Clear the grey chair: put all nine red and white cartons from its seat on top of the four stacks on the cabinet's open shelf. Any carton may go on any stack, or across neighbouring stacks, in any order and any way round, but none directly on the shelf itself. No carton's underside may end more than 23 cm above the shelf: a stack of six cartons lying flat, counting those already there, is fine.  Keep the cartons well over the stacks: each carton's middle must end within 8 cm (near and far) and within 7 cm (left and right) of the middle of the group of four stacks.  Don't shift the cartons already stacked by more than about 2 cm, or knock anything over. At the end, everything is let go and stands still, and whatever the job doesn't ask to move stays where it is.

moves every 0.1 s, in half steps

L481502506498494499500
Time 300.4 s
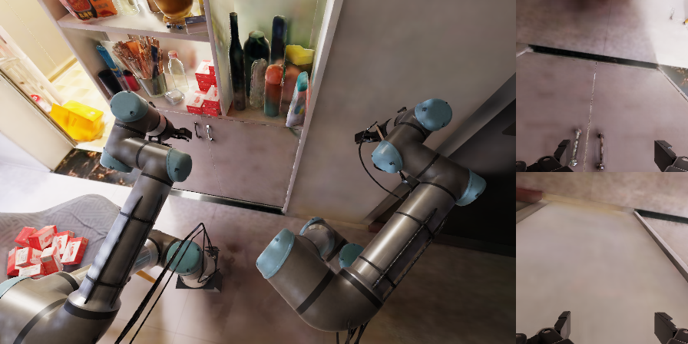C556 R602657390500587549400498503087 L422658392501588547400500503087

L463502511498486499500
L414506524496470501500
L374508536494456500500
L335514540491444501500
L308518539489436501500
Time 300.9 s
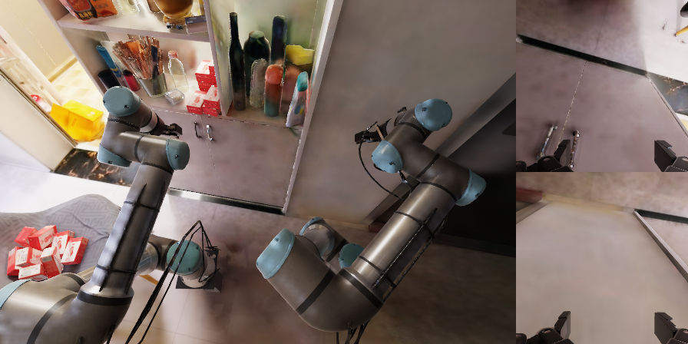C556 R602657390500587549400498503087 L411659395495589545400499490087

L292522530489434501500
L282526520488432498500
L279530504488434498500
L279534494490434499500
L279536479491436497500
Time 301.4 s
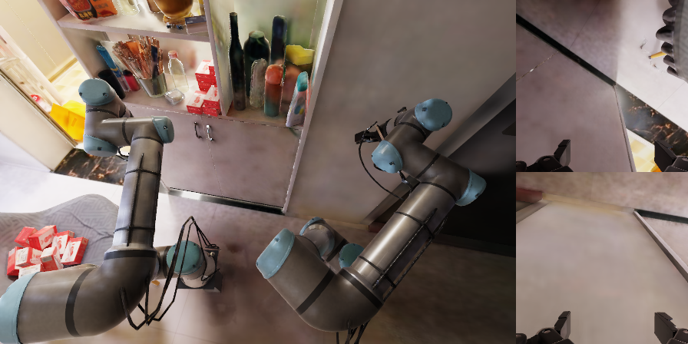C556 R602657390500587549400498503087 L376663399480592534411498454087

L281540467491438497500
L284542453491440497500
L288544442491442497500
L292546429491444497500
L295548419493444496500
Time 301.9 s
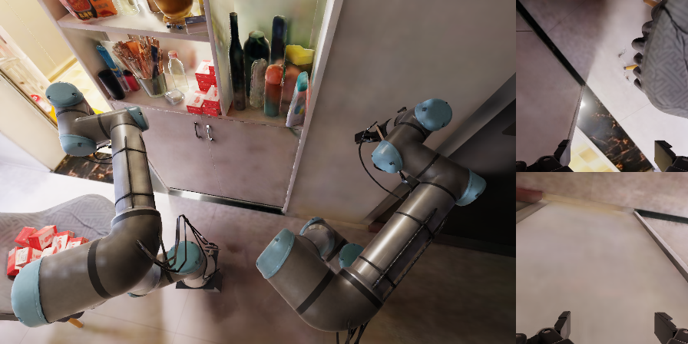C556 R602657390500587549400498503087 L344669392473594522429496429087

L301550406493446496500
L306552398493446496500
L315554385493448496500
L320556377493448496500
L327558367494450494500
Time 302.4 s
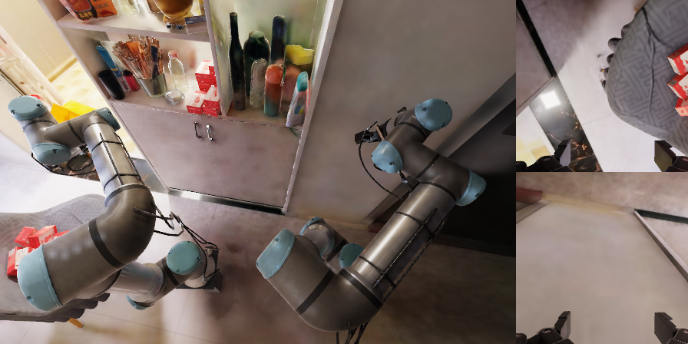C556 R602657390500587549400498503087 L316677376471595510452495413087

L334560360494450494500
L343560353496452494500
L351562347496452494500
L358562339496454494500
L366564333496454494500
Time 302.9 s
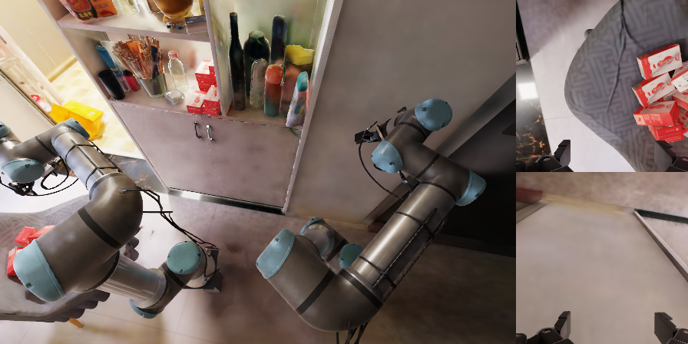C556 R602657390500587549400498503087 L292686354473596501475494403087

L373568331496456494500
L377574332496458494500
L386592355497464497500
L395608379497472497500
L417604413499482497500
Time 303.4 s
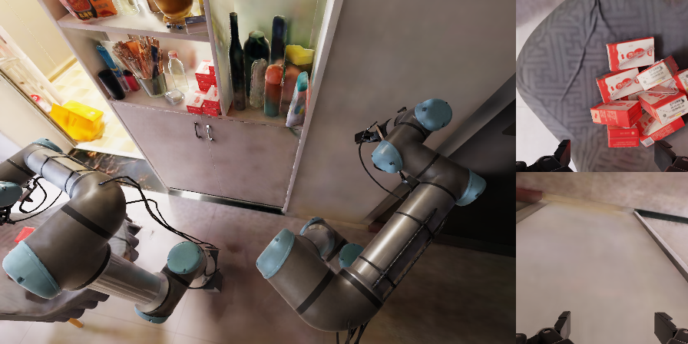C556 R602657390500587549400498503087 L275698332476597494494492400087

L437594443498488499500
L458566467
L477544482
L488524492
L493514496
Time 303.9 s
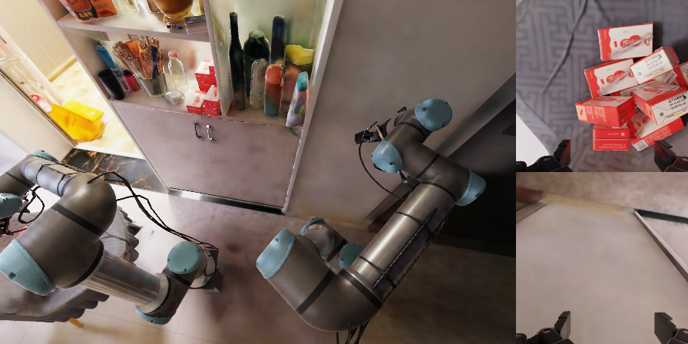C556 R602657390500587549400498503087 L268707326476597492498492400087

L497508497
L499504497
L499504497
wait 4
L491516497
L482530496
L458562492
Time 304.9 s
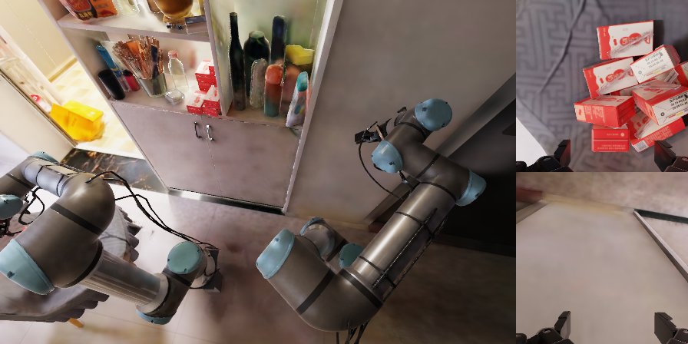C556 R602657390500587549400498503087 L267710326476597492498491400087

L439590488
L429612487502498501500
L423624485
L435620487
L449614489
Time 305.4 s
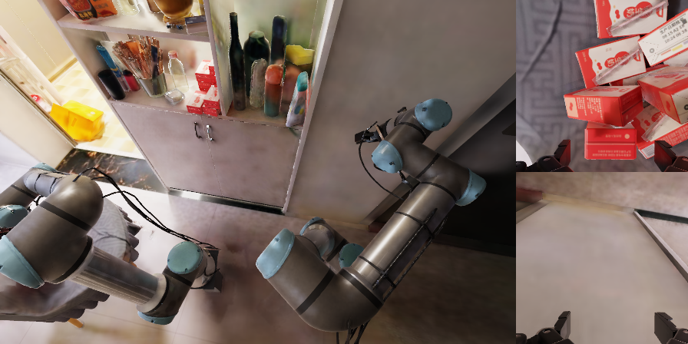C556 R602657390500587549400498503087 L257726324476597492499492400087

L465590492
L476568496
L486546497
L492528499
L496514499500500500460
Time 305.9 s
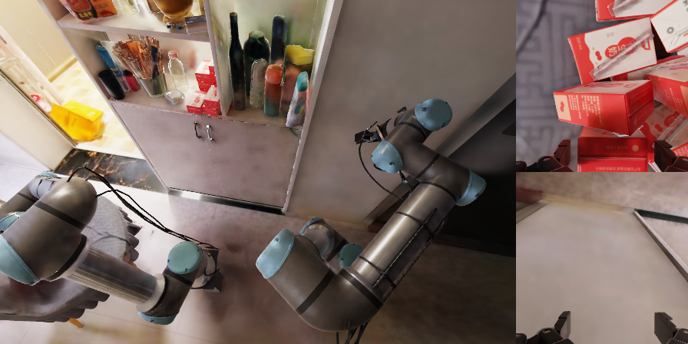C556 R602657390500587549400498503087 L254736323476597492499492400087

L498508499500500500460
L500504500500500500460
hold
L500502500500500500460
L500500500500500500460
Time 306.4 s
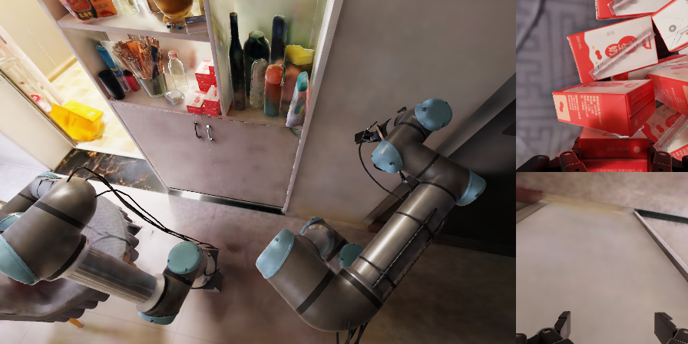C556 R602657390500587549400498503087 L253736323476597492499492400061

L502500501500500500460
L502500501500500500460
L504488501500500500460
L506478502
L511450504
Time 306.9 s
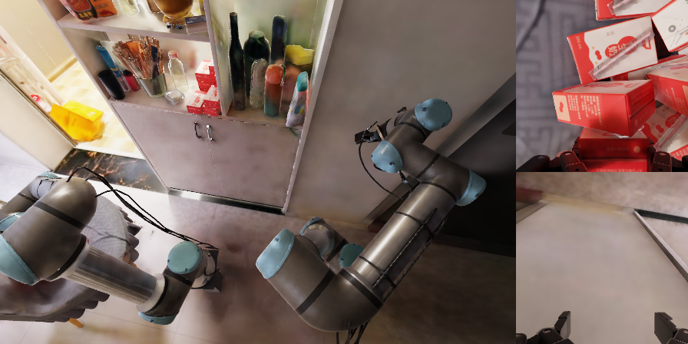C556 R602657390500587549400498503087 L254736323476597492499492400061

L517424506
L518384508
L522354509
L524328516
L527312522501502503490
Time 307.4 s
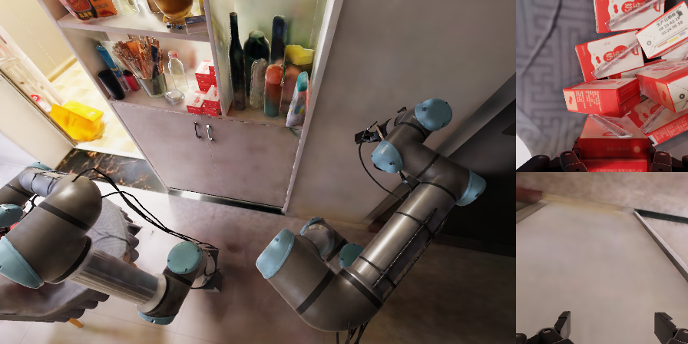C556 R602657390500587549400498503087 L257720324476597492499492400061

L536316544506508506490
L546326566511514510490
L561350601518522516490
L573372630523530520490
L584390652526536523490
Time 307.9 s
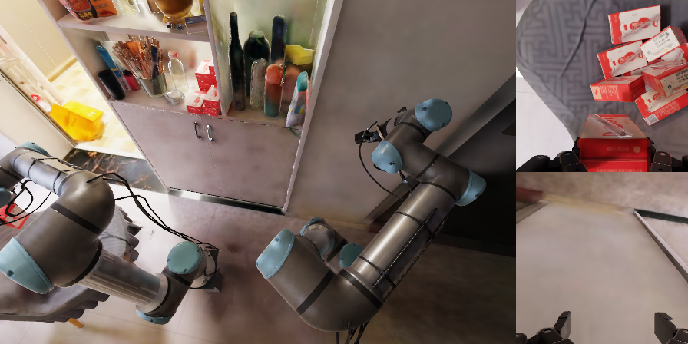C556 R602657390500587549400498503087 L264696335471596500492498400061

L592402668529540527490
L599406672531542527490
L605406672533544528490
L613406668533544528490
L618404666533546528490
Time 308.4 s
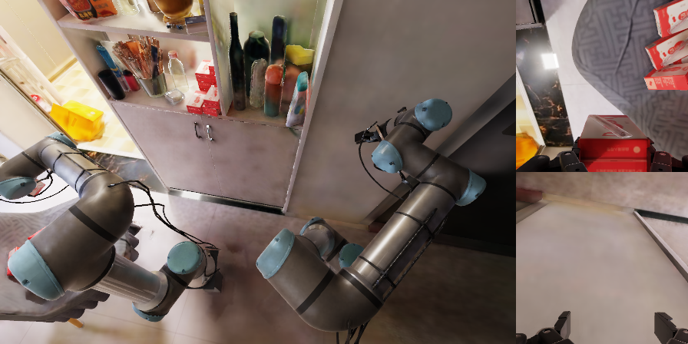C556 R602657390500587549400498503087 L278682360460589522470510405061

L624402659533546528490
L630400655535546527490
L637398647535548527490
L643396640535548527490
L650394632535550527490
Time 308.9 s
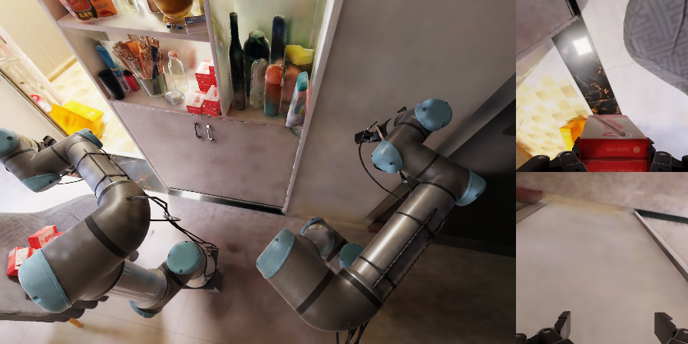C556 R602657390500587549400498503087 L297668383457577547446520418061

L654394625535550527490
L662394615537550527490
L666392608537550527490
L672392597537550527490
L677392589537552527490
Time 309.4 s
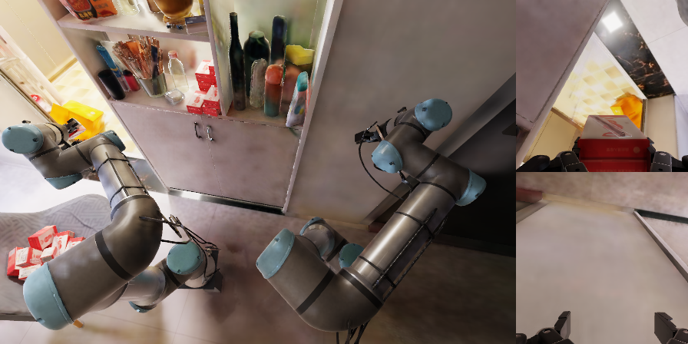C556 R602657390500587549400498503087 L321653400463560571424524439061

L683392578539552528490
L688394569539552528490
L692394556541552528490
L695396546541552528490
L699396535542554527490
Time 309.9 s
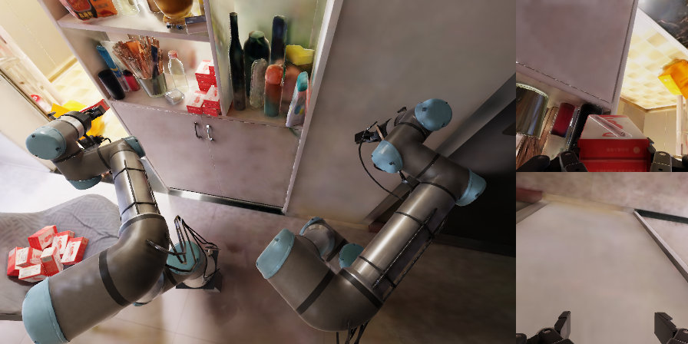C556 R602657390500587549400498503087 L348638411477540589408522467061

L700398525542554527490
L704402513544554527490
L706404503546554528490
L707410493546554528490
L705414486546554528490
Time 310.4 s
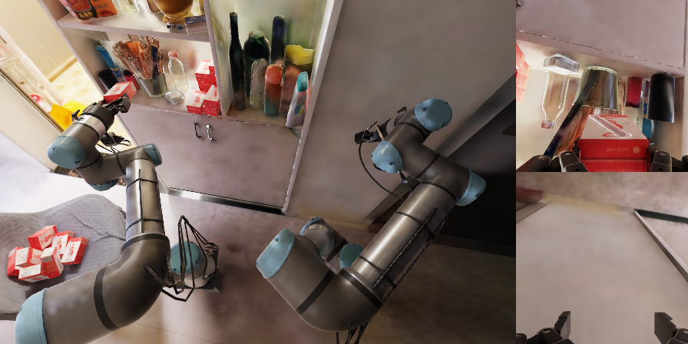C556 R602657390500587549400498503087 L378624413500517599401512498061

L700426487540546524490
L695438489535540520490
L682456497525528515490
L668470503516518509490
L635482507509510505490
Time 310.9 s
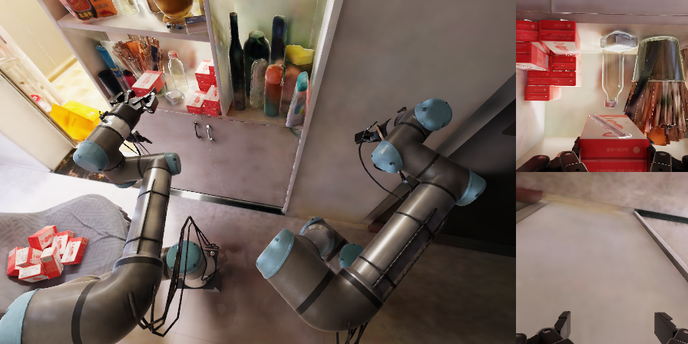C556 R602657390500587549400498503087 L406615413517502598402501517061

L605488508506506502490
L568494504
L542494501
L522496499
L511496499
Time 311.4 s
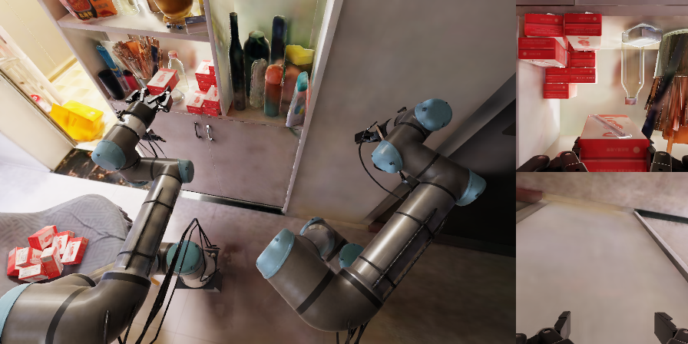C556 R602657390500587549400498503087 L417615414519500598402500519061

L505496497
L503496499
L503496499
L503498499
L503498499
L503498499
L503496499
L501496496
L501496498
L501496498
L501496498
L501496498
L501496498
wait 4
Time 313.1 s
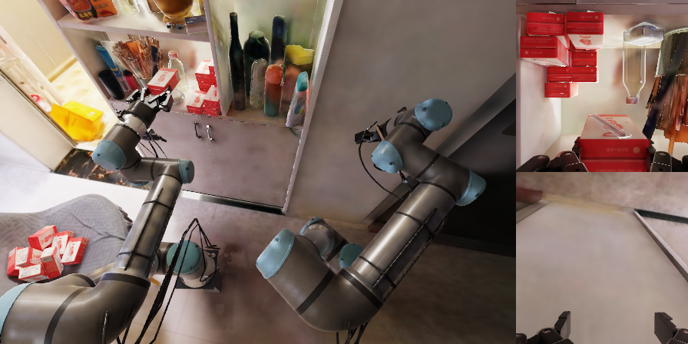C556 R602657390500587549400498503087 L417614414519500598402500519061

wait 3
L507506511
L513508523
L531516552
L546524578500498500490
L559528602
L569532616500496500490
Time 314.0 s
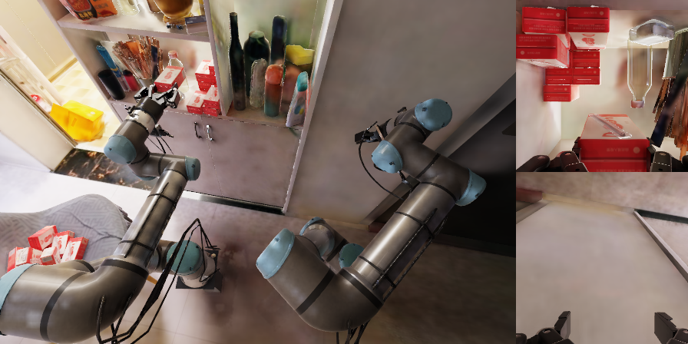C556 R602657390500587549400498503087 L422616422519500598402500519061

L572532625
L573534630
L568530632500496500490
L559526633
L550520635
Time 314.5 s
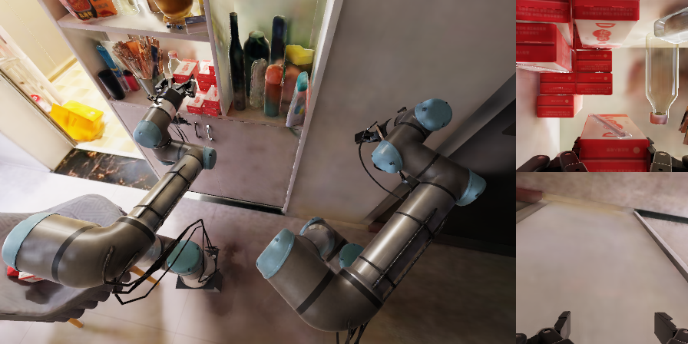C556 R602657390500587549400498503087 L431621441517500599401500517061

L541516636
L537512637
L532512637
L529514628
L524516618
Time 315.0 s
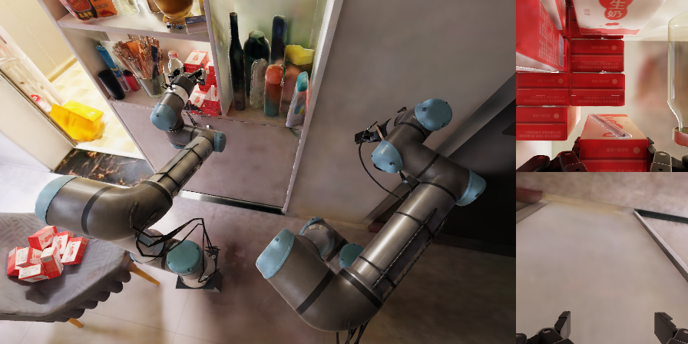C556 R602657390500587549400498503087 L437622461516500599401500516061

L518524586
L512530559
L508530534
L504526518
L503518509
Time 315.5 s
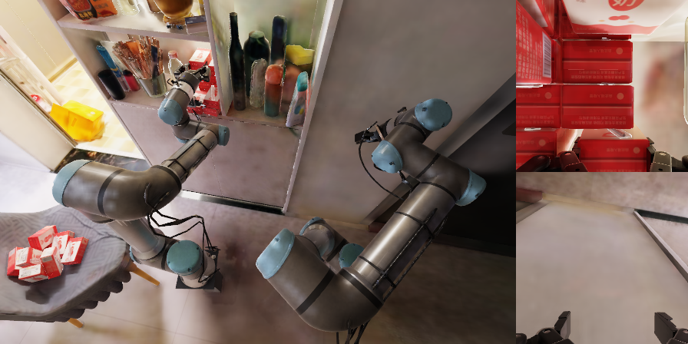C556 R602657390500587549400498503087 L439626470516500599401500516061

L501512504
L501510503
L501508503
L501506503
L500506500
L500506500
L500504500
L500504500
L500504500
hold
L502504501
hold
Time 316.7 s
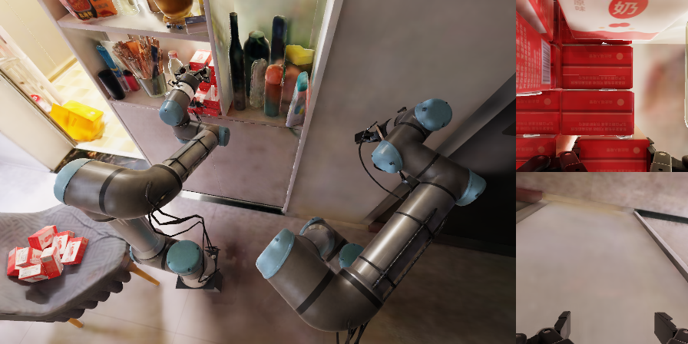C556 R602657390500587549400498503087 L439627470516500599401500516061

L502502501500500500514
L502502501500500500512
L501502503500500500512
L501502503500500500512
L501502503500500500512
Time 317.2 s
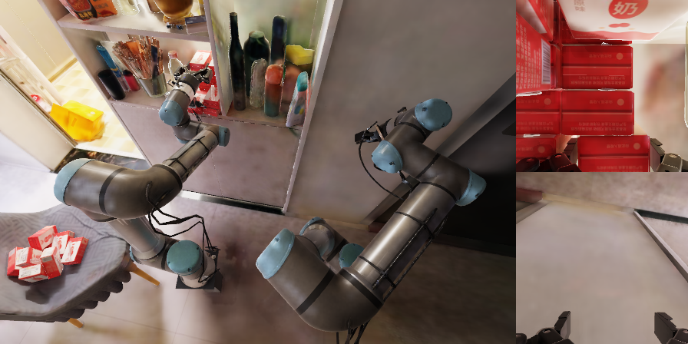C556 R602657390500587549400498503087 L439627470516499599401500516073

hold
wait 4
L497500489
L497500478
L491498451
L487494426
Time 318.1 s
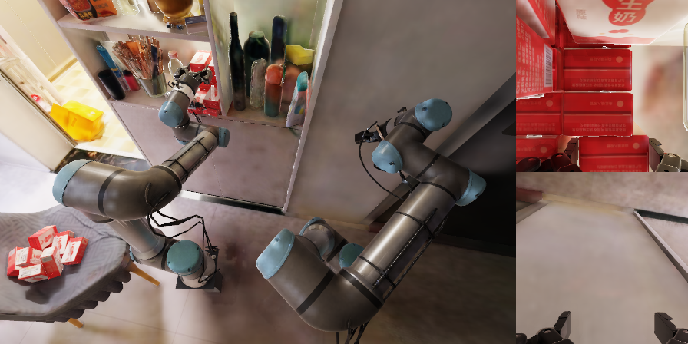C556 R602657390500587549400498503087 L438627468516500599401500516073

L470494393
L456492367
L435492341
L419494325
L402500332496498505500
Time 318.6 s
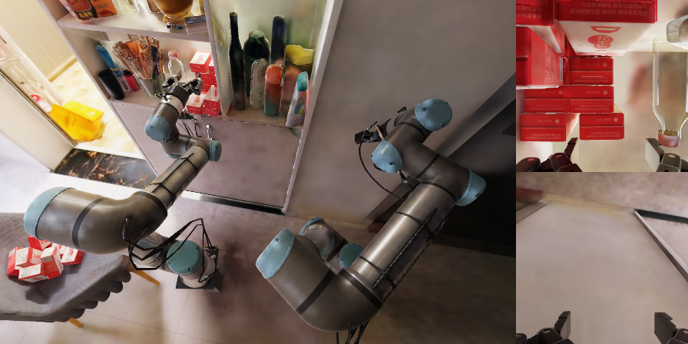C556 R602657390500587549400498503087 L431626449516500599401500516073

L390508343493494508500
L372530390480486521506
L356548433471480530506
L339568478459474541511
L326582509449468551511
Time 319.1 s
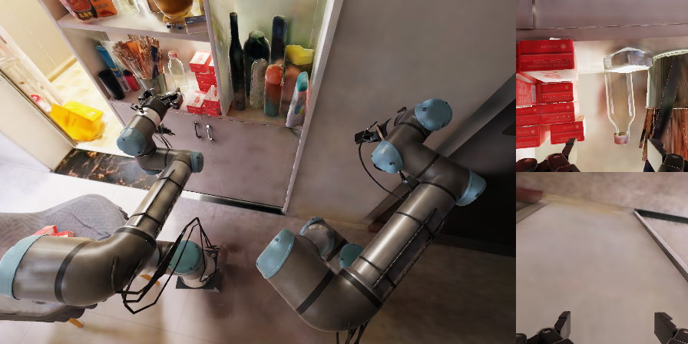C556 R602657390500587549400498503087 L412631434508512599401490509077

L316592521444468553510
L309598523439468556507
L306606511435472554500
L306610501434474554500
L308612482432478551500
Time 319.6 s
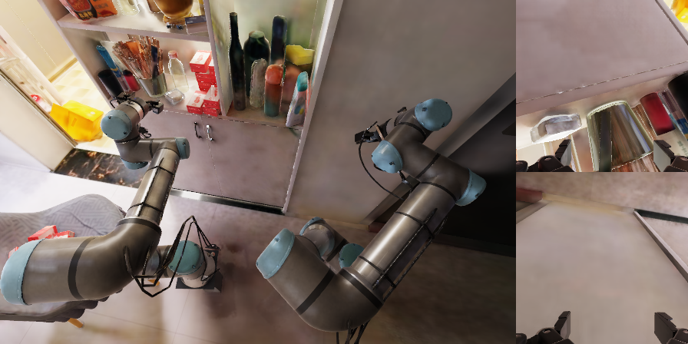C556 R602657390500587549400498503087 L383646437485541590407463501086

L310614470429480548500
L313614453429484544500
L316614439425488540500
L321612423425492536500
L325610410424494532500
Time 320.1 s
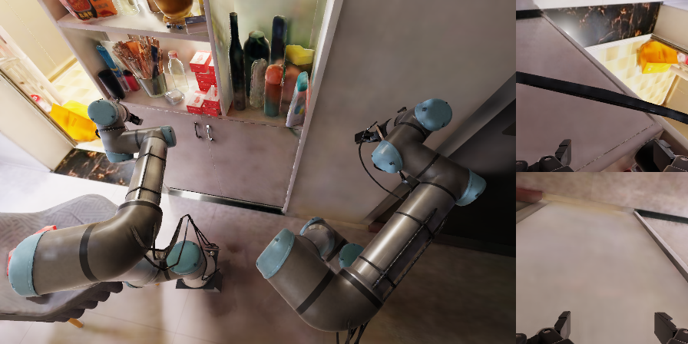C556 R602657390500587549400498503087 L358661432467563570416446510086

L332608396423496527500
L338606385422498525500
L346604373422502518500
L351600364421504516500
L362598353419506509500
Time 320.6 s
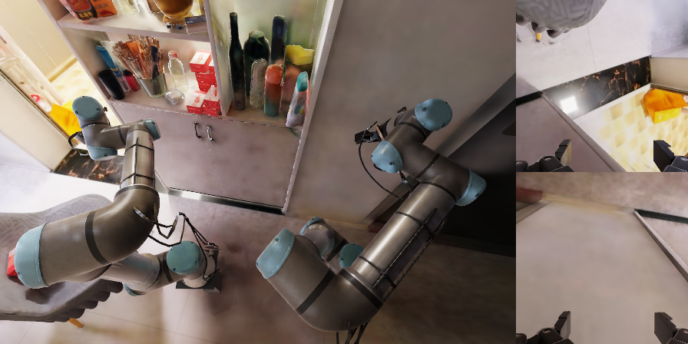C556 R602657390500587549400498503087 L331679414456582537424444534086

L367594344418508504500
L376590334420510501500
L382586328419512496500
L394582319421514491500
L402578313420516486500
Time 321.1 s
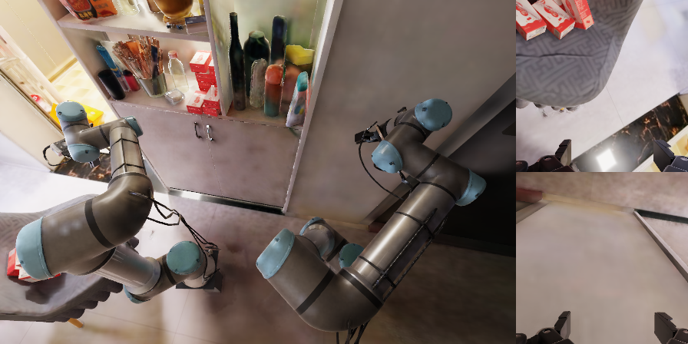C556 R602657390500587549400498503087 L314691392456590506427461556086

L411574306422516480500
L418570302422518476500
L429566297423518470500
L436562293425520465500
L446558290427520459500
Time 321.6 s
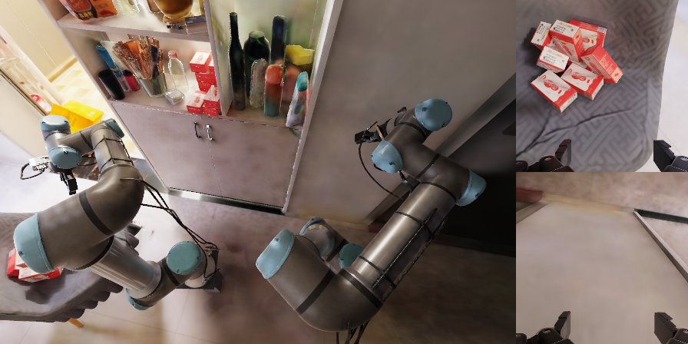C556 R602657390500587549400498503087 L301702363466590472430495572086

L453556288429520455500
L459558288432520452500
L463558289435520449500
L460574310447516457500
L456588327458512463500
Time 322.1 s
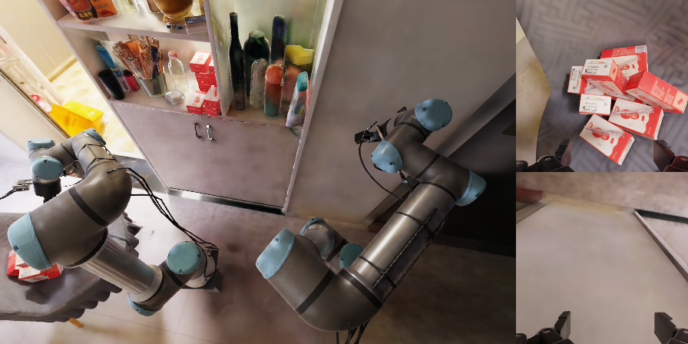C556 R602657390500587549400498503087 L294712329483580442443540572086

L461586369472508476500
L467580403482504484500
L478558440490502492500
L487538464495502496500
L494522481
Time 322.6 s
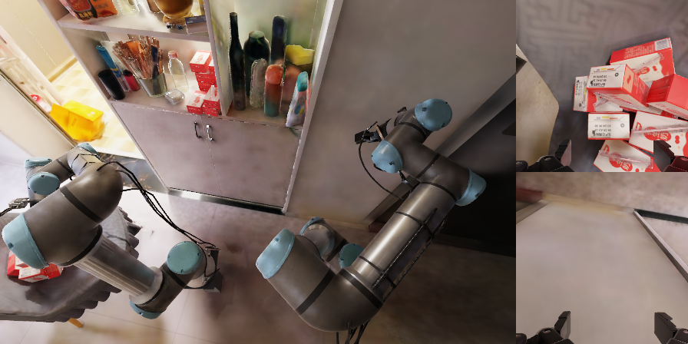C556 R602657390500587549400498503087 L289722316487575435449551569086

L497510489
L500506494
L500502494
L501502496
L501502496
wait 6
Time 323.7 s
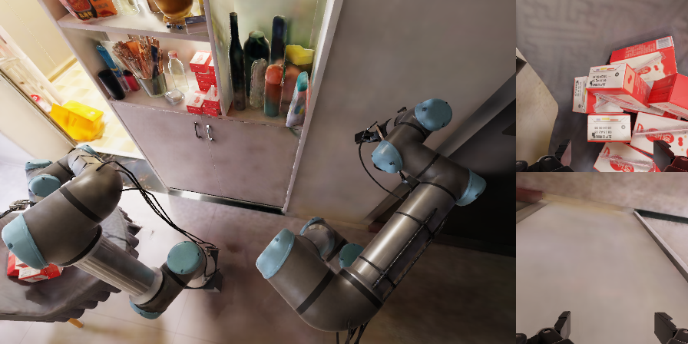C556 R602657390500587549400498503087 L289724315487575435449552569086

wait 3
L497512489
L495524477
L491550453501498498500
L489574433
L487584426
L487588424
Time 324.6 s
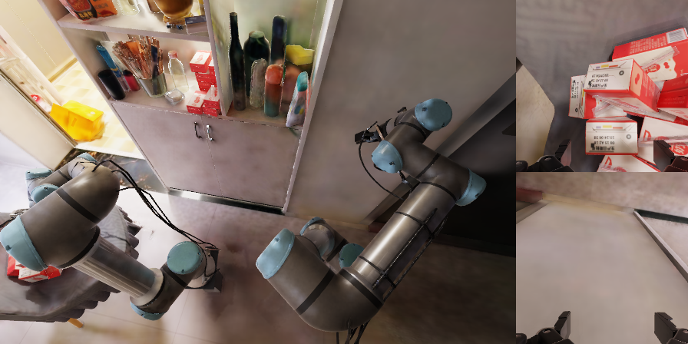C556 R602657390500587549400498503087 L288730309488575435449552569086

L489572437
L491558451
L496538469
L497522482
L499512491500500500460
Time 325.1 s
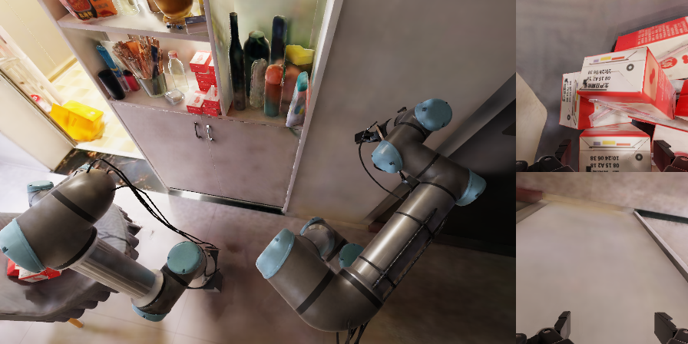C556 R602657390500587549400498503087 L286739301489575435449552569086

L499506496500500500460
L499504497500500500460
hold
L500502500500500500460
L500502500500500500460
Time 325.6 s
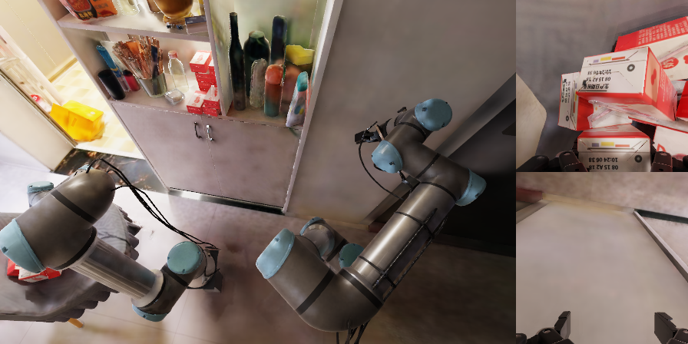C556 R602657390500587549400498503087 L286740300488575435449552569062

L502502501500500500460
L502502501500500500460
L502492507
L502484513
L501458530
L497434546
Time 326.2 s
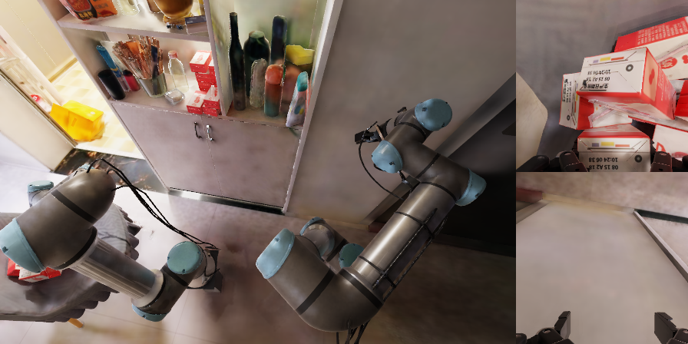C556 R602657390500587549400498503087 L286738301489575435449552569061

L495394559
L495362566
L495332572503498503490
L497314577
L504320594513494511490
